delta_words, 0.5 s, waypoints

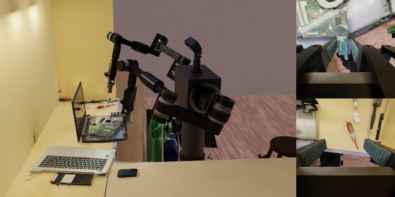R -260 698 2065, -21 98 -3, -17 -1 99, 84. L -130 786 1779, -16 99 7, 34 -1 94, 33. Base. Camera 832, 0 34 94, 100 0 0

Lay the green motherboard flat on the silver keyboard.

R right 0 L right 40 up 26 away 5 tipaway 0 close 33 B500500500
